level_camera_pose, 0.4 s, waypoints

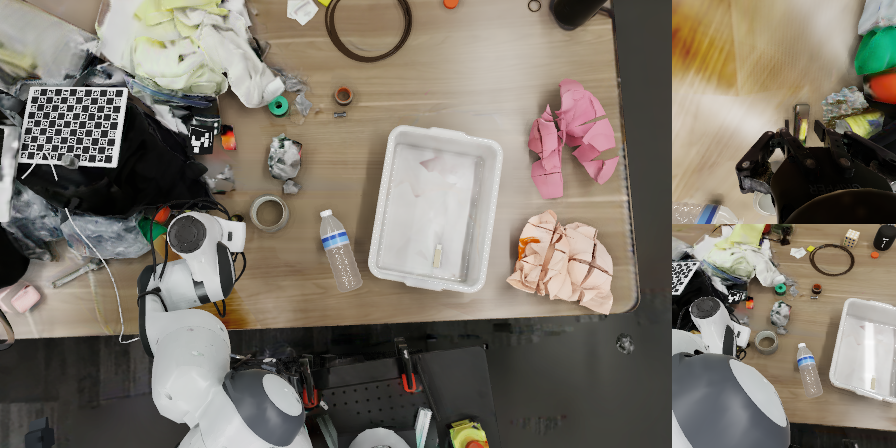R -292 1334 105, -6 100 7, -66 -9 74, 48. Camera 1352, 0 100 10, 100 0 0
R427834276494600507434491574048

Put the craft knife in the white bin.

R427833276494600507434491574004
